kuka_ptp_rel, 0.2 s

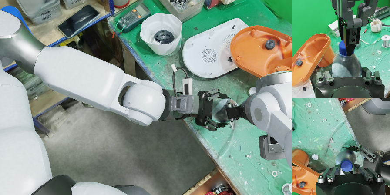R joints 83 77 -109 110 -32 35 -11, 438 9 271, 23 20 -95, -75 66 -4, 30. L joints -9 -29 63 -128 -63 30 -21, 462 18 193, 60 -55 -57, -78 -55 -30, 68. Camera 107 26 999, 28 23 -93, 64 -77 0

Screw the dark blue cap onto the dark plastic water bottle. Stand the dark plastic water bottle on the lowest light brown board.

R: PTP_REL {A1 1.23, A2 1.90, A3 -1.73, A4 -0.21, A5 18.20, A6 -4.35, A7 -7.49}
R: GRIP(12.5)
L: GRIP(40.1)
